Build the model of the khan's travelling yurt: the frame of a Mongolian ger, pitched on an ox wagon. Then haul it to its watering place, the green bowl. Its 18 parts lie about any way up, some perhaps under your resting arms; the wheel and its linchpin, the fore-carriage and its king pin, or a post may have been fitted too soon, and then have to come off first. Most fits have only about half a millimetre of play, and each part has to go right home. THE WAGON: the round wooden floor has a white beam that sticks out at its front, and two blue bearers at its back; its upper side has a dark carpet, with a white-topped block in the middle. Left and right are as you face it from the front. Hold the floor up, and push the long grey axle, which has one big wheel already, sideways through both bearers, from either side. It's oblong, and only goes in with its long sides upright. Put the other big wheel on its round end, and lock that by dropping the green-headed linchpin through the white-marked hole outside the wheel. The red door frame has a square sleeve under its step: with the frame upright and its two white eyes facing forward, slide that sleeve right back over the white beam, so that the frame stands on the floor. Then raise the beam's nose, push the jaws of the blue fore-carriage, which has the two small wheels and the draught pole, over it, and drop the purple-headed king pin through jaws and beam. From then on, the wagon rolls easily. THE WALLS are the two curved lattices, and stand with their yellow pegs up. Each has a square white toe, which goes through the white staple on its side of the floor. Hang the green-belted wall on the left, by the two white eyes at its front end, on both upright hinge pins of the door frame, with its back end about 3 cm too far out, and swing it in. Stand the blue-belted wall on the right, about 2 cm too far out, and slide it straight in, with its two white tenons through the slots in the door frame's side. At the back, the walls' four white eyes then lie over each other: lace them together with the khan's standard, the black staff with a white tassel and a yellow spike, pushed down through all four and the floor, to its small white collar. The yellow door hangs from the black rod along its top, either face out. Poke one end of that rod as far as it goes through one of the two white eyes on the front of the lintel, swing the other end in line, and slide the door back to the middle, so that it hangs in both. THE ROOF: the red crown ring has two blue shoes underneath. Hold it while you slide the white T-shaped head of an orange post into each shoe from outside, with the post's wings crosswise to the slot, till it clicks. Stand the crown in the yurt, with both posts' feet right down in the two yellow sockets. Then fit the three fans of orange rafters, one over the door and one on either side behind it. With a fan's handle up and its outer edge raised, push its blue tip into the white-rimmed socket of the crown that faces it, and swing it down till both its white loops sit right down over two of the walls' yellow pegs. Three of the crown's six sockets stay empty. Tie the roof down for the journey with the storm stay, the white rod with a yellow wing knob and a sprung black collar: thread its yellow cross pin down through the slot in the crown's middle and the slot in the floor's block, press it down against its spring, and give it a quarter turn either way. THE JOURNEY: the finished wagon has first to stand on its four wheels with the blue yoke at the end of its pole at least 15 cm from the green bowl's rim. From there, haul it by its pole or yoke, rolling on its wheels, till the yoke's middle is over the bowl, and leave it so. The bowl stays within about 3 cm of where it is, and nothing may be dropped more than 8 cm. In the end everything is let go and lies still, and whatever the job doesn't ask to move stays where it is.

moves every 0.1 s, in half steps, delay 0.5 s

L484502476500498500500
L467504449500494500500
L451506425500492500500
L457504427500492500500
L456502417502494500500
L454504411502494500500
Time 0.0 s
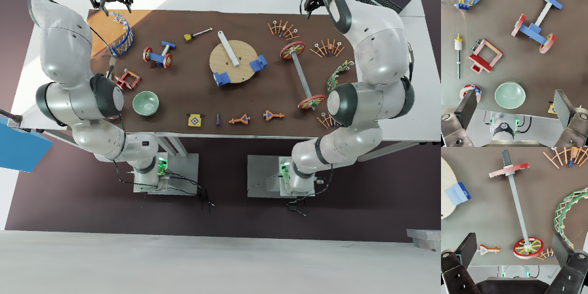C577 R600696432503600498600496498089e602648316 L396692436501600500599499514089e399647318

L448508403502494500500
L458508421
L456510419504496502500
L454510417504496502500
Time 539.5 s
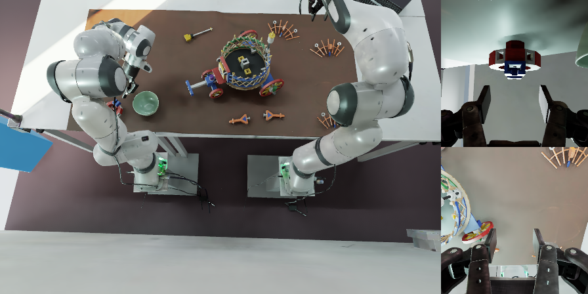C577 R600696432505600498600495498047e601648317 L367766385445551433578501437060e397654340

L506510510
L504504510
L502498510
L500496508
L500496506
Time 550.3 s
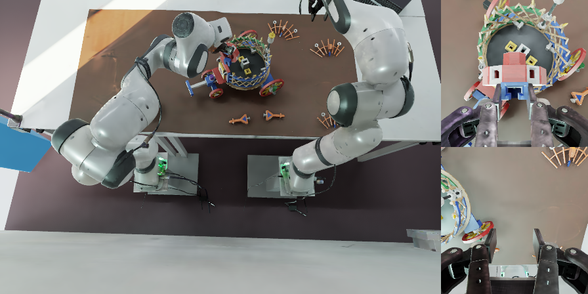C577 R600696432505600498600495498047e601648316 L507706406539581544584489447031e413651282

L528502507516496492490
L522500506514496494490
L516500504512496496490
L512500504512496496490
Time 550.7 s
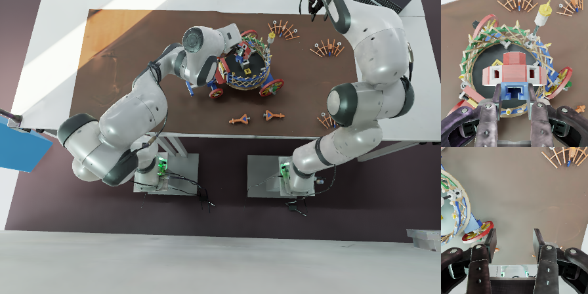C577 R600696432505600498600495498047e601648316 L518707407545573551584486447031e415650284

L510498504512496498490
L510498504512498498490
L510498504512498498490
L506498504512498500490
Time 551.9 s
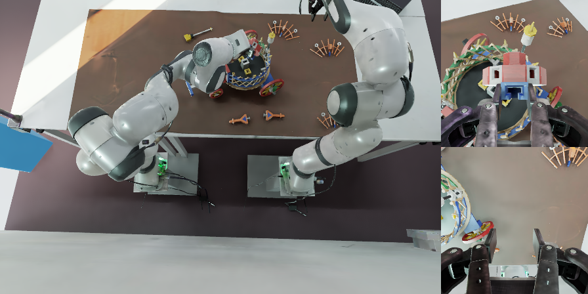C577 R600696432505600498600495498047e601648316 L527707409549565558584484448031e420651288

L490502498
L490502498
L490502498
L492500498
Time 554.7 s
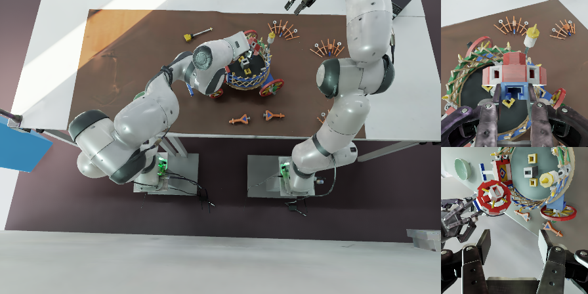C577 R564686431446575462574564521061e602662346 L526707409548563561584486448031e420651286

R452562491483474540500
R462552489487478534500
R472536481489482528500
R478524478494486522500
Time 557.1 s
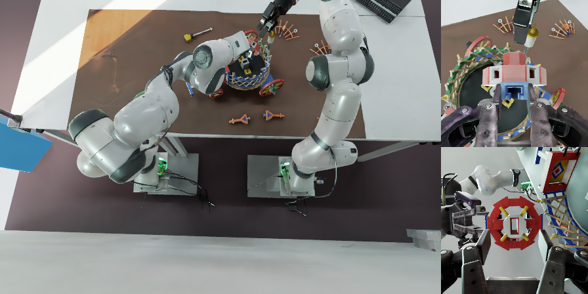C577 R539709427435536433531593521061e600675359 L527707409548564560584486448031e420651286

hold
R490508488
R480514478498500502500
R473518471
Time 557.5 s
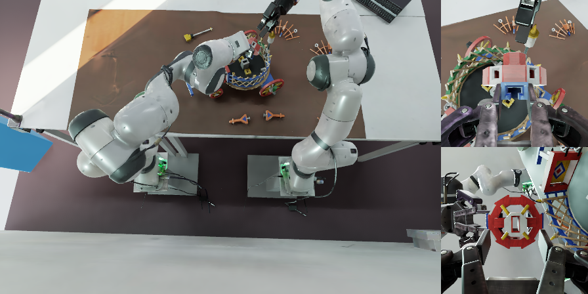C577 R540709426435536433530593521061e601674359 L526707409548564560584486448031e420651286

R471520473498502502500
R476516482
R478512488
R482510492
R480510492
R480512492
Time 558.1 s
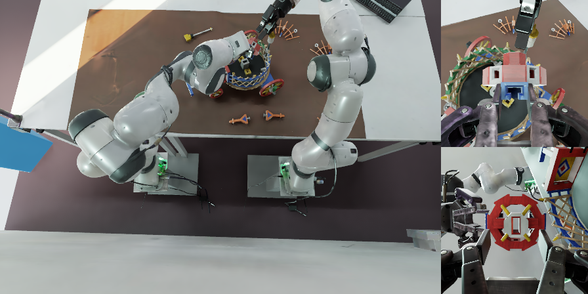C577 R537710423435533432528594519061e600672357 L527707409548564560584486448031e420651286

R480512492502502498500
R480512492
R484510498
R488510502
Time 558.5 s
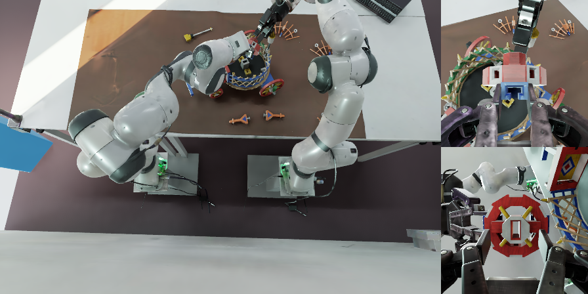C577 R536711420435532432527594518061e600670355 L526707409548564560584486448031e420651286

R492508506
R494506506
R494506508
R494506508
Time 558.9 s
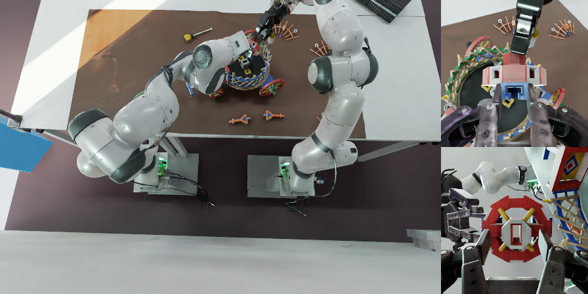C577 R534712418435532431527595518061e599669354 L526707409548564560584486448031e420651286

R496504506
R498504504
hold
hold
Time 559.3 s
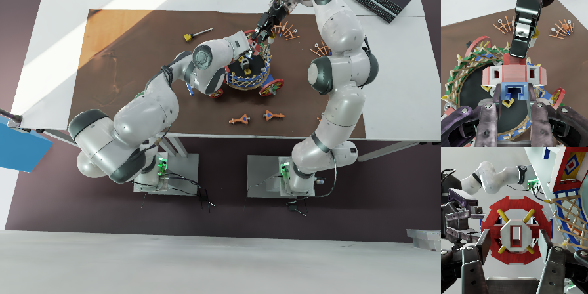C577 R533713418434532432528594518061e599669353 L526707409548564560584486448031e420651286

hold
hold
hold
hold
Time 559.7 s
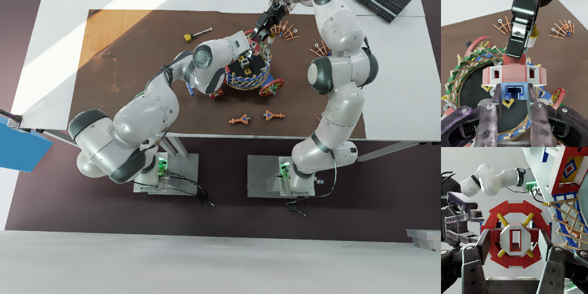C577 R532713419434533433528594519061e599669353 L526707409548564560584486448031e420651286

R500500498500500500460
R500500498500500500460
R500500498498500500460
R500500498500500500460
R500500500500500500466
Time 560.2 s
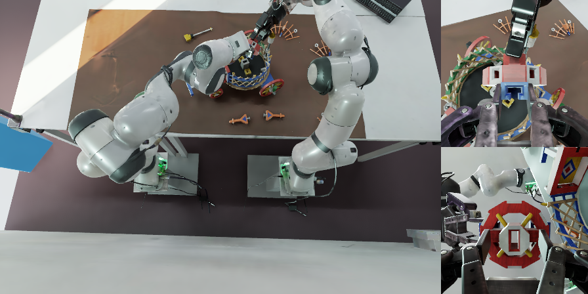C577 R533713419434533433528594519061e599669353 L526707409548564560584486448031e420651286

R500500500500500500466
R500500500500500500466
hold
L500500500500500500514
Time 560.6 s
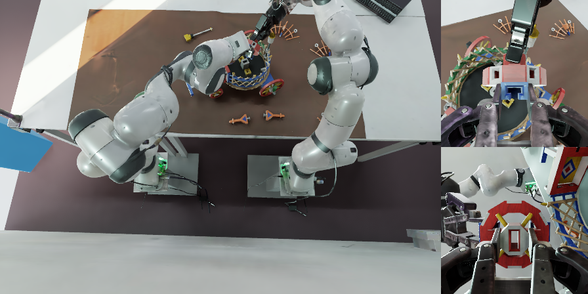C577 R533713419434533433528594519035e598669353 L527707409548564560584486448031e420651286

hold
L500500500500500500525
L500500500500500500519
L500500498500500500511
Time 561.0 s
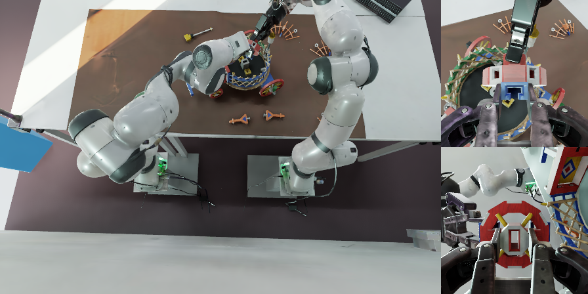C577 R533713419434533433528594519035e598669353 L527707409548564560584486448031e420651286

hold
L488484484
L477470470
L459450451
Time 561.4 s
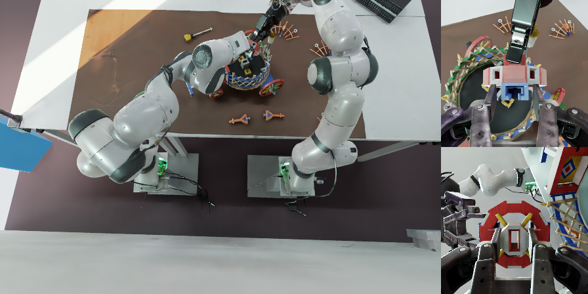C577 R533713419434533433528594519035e598669353 L526707409548564560584486448055e420651286

L443434435
L447448445504496504500
L455468459506494504500
L464492477506494504500
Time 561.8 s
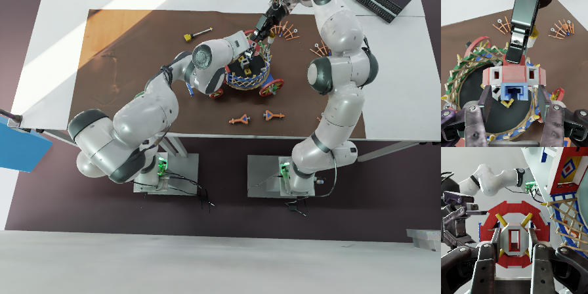C577 R533713419434533433528594519035e598669353 L526705407550564559583484447056e418651284

L470508491504494504500
L476514498502494504500
L480512500
L482506500
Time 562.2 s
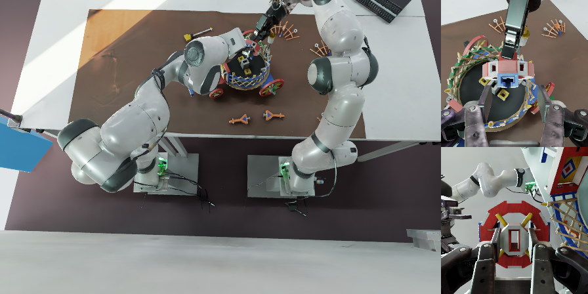C577 R533713419434533433528594519035e598669353 L523696401551564558583484446056e414652279

L486500498
L490496500
L494496500
hold
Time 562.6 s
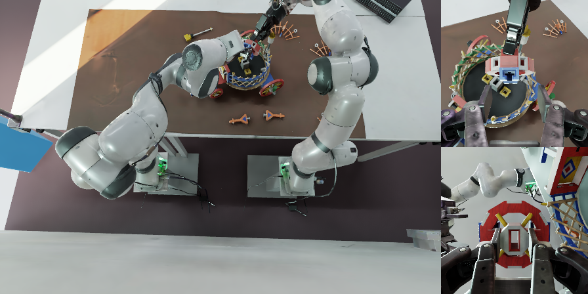C577 R533713419434533433528594519035e598669353 L521697400549564559583485447056e413653275

hold
L502502502
L504502502
L506502500
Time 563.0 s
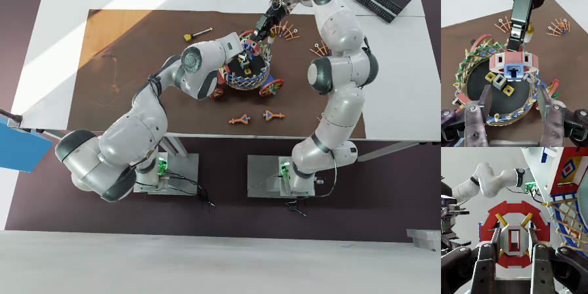C577 R533713419434533433528594519035e598669353 L519697399548564561584487447056e413654273

L506500500
L506500500
L506500500
L504498500
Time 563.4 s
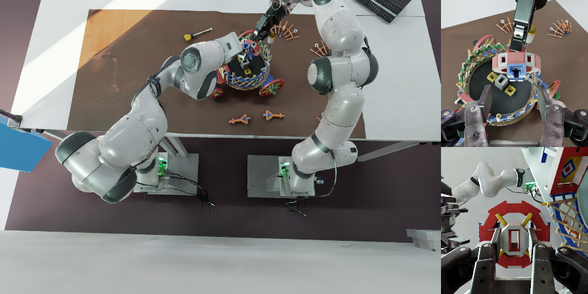C577 R533713419434533433528594519035e598669353 L518697400547564561584487448056e413654273

L504498502
L508524486496510506505
L511550470494520512505
L513564462494526514500
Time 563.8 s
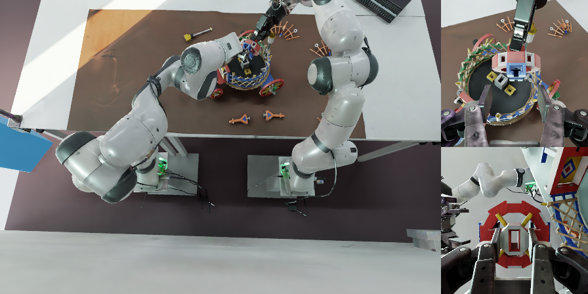C577 R533713419434533433528594519035e598669353 L519698399547564561585487448056e413654273

L515580454494532518505
L515590450492536518500
L513588452492534518500
L515590450490536518505
L515592450490538520505
L515586452492536518500
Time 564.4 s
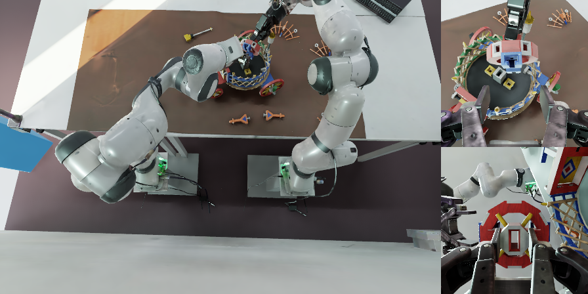C577 R533713419434533433528594519035e598669353 L520705395547569555581491442063e412653274

L515590450492536518505
L515594448490536518505
L515588450492534518505
L515590450492536518500
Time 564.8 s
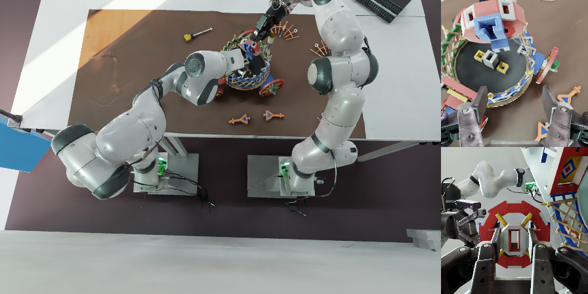C577 R533713419434533433528594519035e598669353 L521715389547575547574495432070e409652277

L515592448492538520500
L513588450492536518500
L515592450492536520505
L515596448492538520505
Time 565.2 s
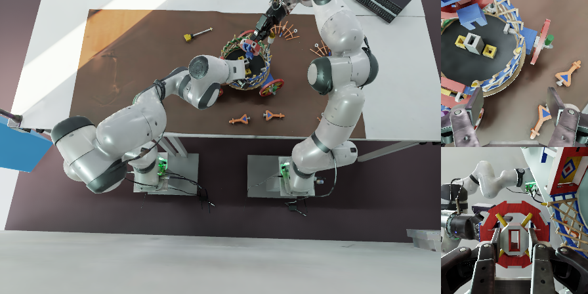C577 R533713419434533433528594519035e598669353 L523728381546581536563499422076e409650283

L515592450494536520500
L515594448494538520500
L515596446494538522500
L515590450494538520500
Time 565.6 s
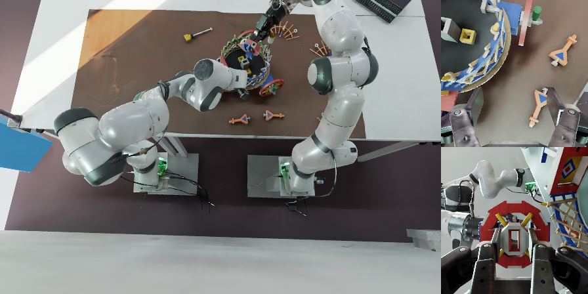C577 R533713419434533433528594519035e598669353 L524738375544586527553500415076e409649287

L519592452494536520500
L521592456494536518500
L523588460492532516500
L525564472492524510500
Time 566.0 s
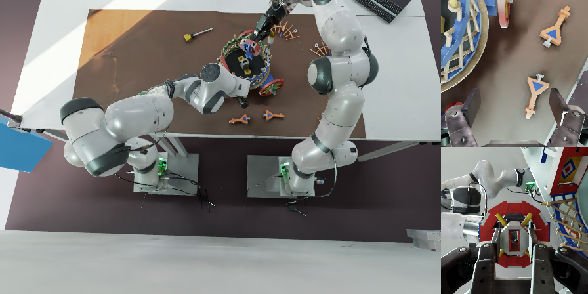C577 R533713419434533433528594519035e598669353 L525751367537591517539501408081e412648295

L526554483494518506500
L528548489496514504500
L528546489496512502500
L528542487496510500500
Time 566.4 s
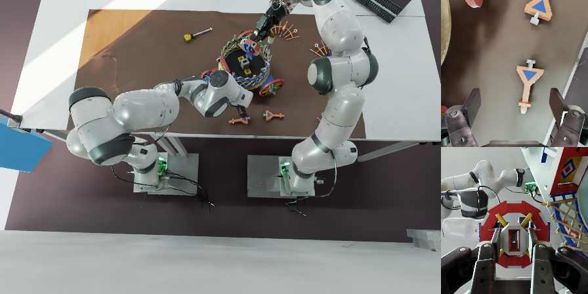C577 R533713419434533433528594519035e598669353 L525763361530595510525502403081e415648303

L528538489496510498500
L528534491498510498500
L526532491498508498500
L526530491498508498500
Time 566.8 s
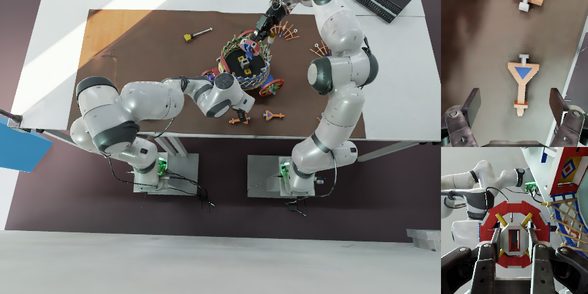C577 R533713419434533433528594519035e598669353 L526768360526596507521501402081e417648310

L526530489498508498500
L524526490498508498500
L524522490498506498500
L522518492498506496500
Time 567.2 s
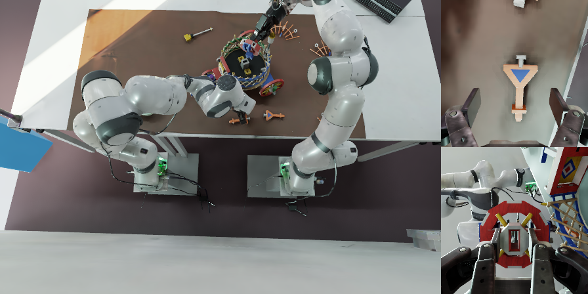C577 R533713419434533433528594519035e598669353 L527772359526597505518501402081e419649315

L520514492498506496500
L520512494498506496500
L518512494500506496500
L518512494
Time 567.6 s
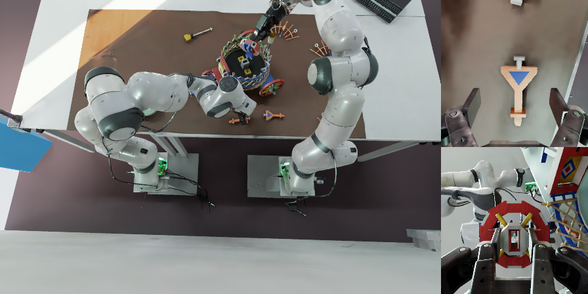C577 R533713419434533433528594519035e598669353 L527775358525597505517500401081e420650318

L514510492
L508506494
L504502496
hold
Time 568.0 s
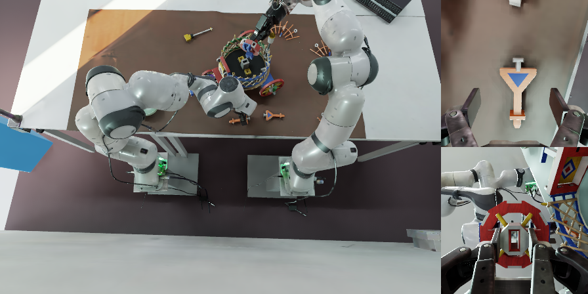C577 R533713419434533433528594519035e598669353 L528775358526597504516500401081e420650320

L498496502
L498494502
L496496502
L496496502
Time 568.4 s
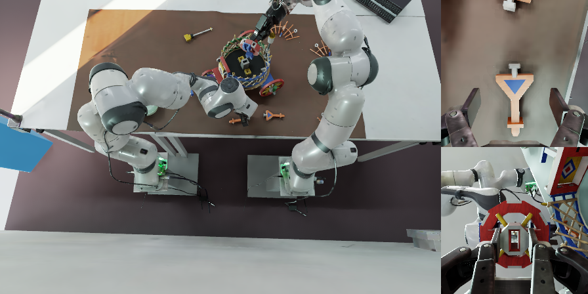C577 R532713419434533433528594519035e598669353 L530777357527596503514499401081e421651322

L494498502
L494498502
L494498502
L494498502
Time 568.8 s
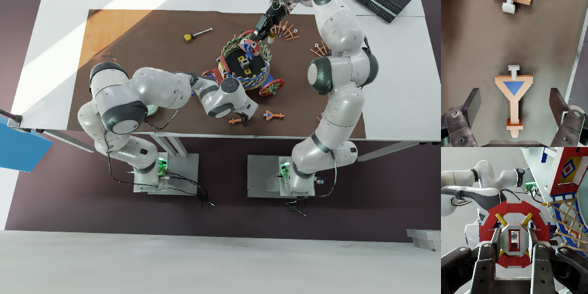C577 R533713419434533433528594519035e599669353 L530777357527596503514499401081e421651323

L500514502
L504528502
L508540500
L512546494
L512542490494500498500
L514540490492500498500
L514534492494500498500
L516532494
L516532494
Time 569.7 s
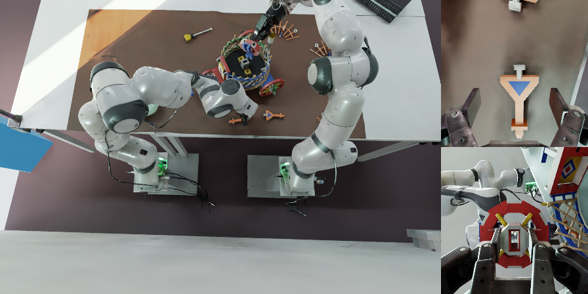C577 R533713419434533433528594519035e599669353 L530779359526596506515503401081e422652324

L518532494494502498500
L518530494494502498500
L518524494494502498500
L518520496
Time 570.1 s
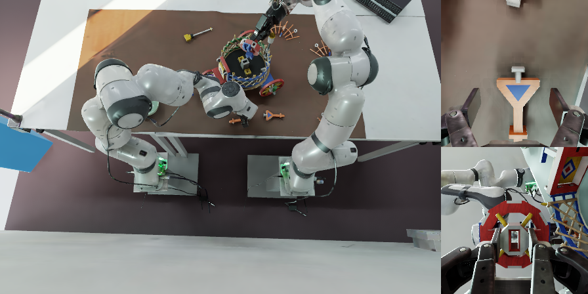C577 R533713419434533433528594519035e599669353 L530783358526596506516502401081e424653328

L516516496
L516512496
L516512496
L514512496
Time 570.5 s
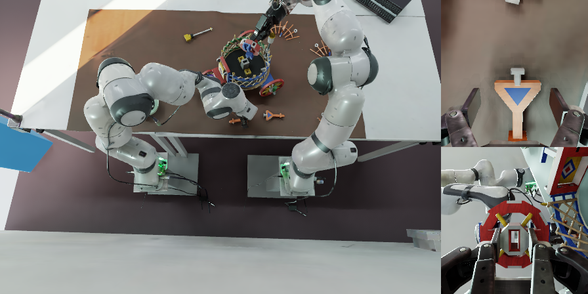C577 R533713419434533433528594519035e599669353 L531786358526597505515501401081e425654329

L514512496
L510510496
L506506498
hold
